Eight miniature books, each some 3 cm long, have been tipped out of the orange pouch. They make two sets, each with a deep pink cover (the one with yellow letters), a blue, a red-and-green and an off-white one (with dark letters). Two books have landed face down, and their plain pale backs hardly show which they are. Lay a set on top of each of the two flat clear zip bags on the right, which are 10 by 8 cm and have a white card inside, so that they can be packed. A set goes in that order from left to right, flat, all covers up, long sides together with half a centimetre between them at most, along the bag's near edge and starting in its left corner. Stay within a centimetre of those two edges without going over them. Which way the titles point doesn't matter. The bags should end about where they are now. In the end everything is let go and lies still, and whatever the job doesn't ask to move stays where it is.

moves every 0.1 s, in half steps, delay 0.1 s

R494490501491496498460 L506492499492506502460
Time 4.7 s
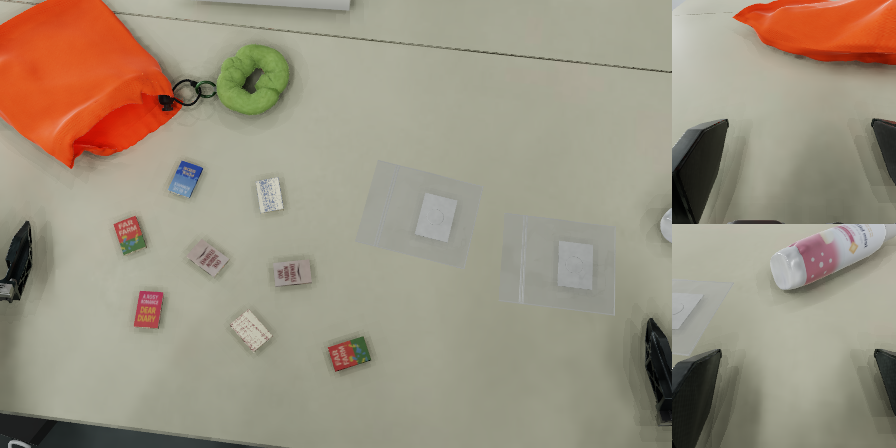C568 R579667297491529595600506507082e552641218 L423666318504530595600506494081e436642230

R488480501484492493460 L514482499485512505460
R476470503476486491470 L524472497477518507470
R469464507471484490489 L530468497471520506488
R462462506467482491500 L534470495467522507500
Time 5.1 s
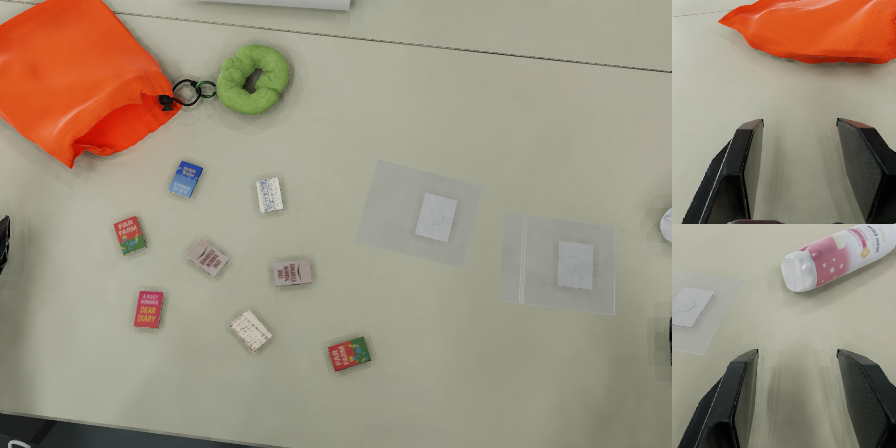C568 R577664297488540591599501513039e555638216 L426662318510539592598510485039e431639230

R460464505465482491500 L535472492467522507500
R460466505465482491500 L535472492467522507500
R460466503465484491500 L535472492467522507500
R461470500463484492500 L535474492467522507500
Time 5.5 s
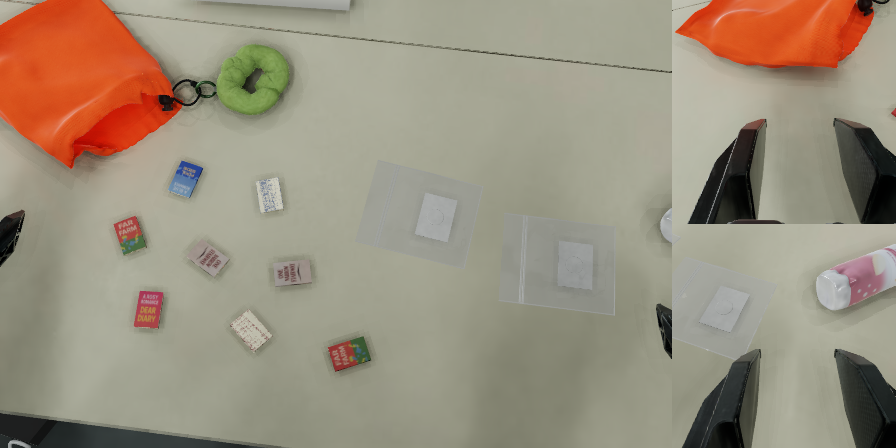C568 R570657298482558579597497524038e563632219 L432657317520557580594511468037e423633236

R461472498463484492500 L535478490467520507500
R463476498463484492500 L533478491465520508500
R462478496461484490500 L534480488465520508500
R462480496461484490500 L534484486463520508500
